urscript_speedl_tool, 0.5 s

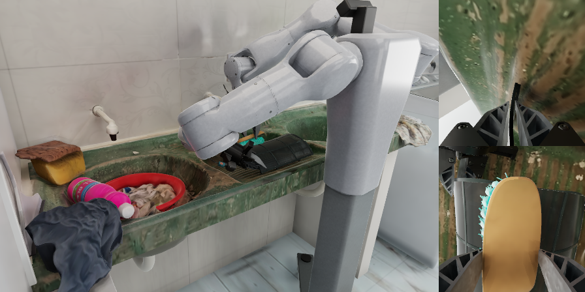R 115 374 1009, 16 97 -21, -64 26 72, 48. L 148 433 886, 89 46 0, -42 79 44, 6. Camera 454, 0 38 93, 100 0 0

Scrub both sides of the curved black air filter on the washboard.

speedl(in_tool([0.028, 0.002, 0.000, -0.01, 0.05, 0.00]), a=5) # right
rq_move(217) # right
speedl(in_tool([-0.002, 0.000, -0.001, 0.00, 0.00, 0.00]), a=5) # left
rq_move(255) # left
